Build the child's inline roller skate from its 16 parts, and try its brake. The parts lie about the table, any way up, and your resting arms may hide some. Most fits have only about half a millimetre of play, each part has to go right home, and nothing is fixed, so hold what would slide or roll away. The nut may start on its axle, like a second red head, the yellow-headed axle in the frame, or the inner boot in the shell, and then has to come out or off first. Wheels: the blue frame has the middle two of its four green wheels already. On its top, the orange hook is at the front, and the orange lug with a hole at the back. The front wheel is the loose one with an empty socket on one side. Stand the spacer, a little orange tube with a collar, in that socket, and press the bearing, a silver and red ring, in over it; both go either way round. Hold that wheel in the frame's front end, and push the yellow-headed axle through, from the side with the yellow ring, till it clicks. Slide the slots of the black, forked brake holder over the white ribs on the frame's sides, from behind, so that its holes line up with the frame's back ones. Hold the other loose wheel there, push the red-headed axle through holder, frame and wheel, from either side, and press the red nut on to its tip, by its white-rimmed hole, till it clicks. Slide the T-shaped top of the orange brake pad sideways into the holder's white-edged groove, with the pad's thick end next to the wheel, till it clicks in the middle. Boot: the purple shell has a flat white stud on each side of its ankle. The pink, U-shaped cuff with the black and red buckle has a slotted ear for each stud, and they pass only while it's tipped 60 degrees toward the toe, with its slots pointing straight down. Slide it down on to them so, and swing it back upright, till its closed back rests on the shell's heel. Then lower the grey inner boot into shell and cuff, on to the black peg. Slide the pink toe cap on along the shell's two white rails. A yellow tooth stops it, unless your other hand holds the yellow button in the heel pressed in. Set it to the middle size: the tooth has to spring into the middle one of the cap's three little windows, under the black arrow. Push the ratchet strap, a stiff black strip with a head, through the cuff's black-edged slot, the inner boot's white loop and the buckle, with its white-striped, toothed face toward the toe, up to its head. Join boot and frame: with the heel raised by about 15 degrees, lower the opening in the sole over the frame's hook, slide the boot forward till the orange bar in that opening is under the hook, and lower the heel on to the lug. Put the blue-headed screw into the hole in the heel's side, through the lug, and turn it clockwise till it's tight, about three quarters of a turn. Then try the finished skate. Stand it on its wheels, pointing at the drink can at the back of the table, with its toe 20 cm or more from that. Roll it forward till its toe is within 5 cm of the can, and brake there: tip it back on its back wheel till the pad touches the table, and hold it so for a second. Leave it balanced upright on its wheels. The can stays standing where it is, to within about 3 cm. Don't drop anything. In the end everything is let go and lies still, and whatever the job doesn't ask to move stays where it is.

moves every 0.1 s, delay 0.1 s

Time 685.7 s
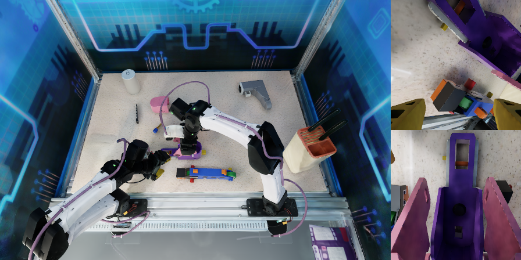C561 R488716351473596496492502600073 L471723331560573531551434556060

R499507504
R499507504
R499506504
R499506503
R499506503
R499506503
R499506503
R499506503
R499506503
R498506503
R498506503
R499503503
R499500503499501500490
R499500503498502500490
R498500503498502500490
R498500503497503500490
R498500503497503500490
R499499502497503500490
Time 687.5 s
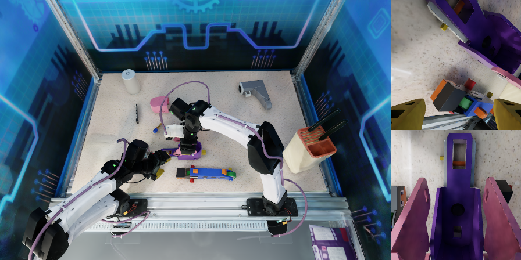C561 R488716352473596497493501600073 L471723331560573531551434556060

R500494500497502500490
R500492499497502501490
R500492499497502501490
R501493498497501500490
R501496496497500500490
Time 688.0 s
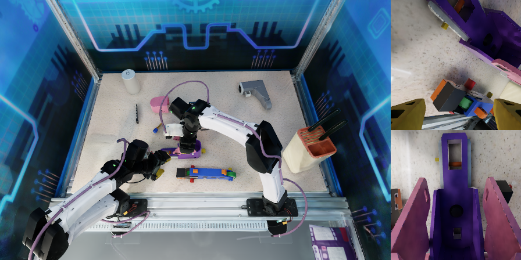C561 R487716353473596498495501600073 L471723331560573531551434556060

R501498495497500500490
R501501494497500499490
R502501495
R501501496
R501502496
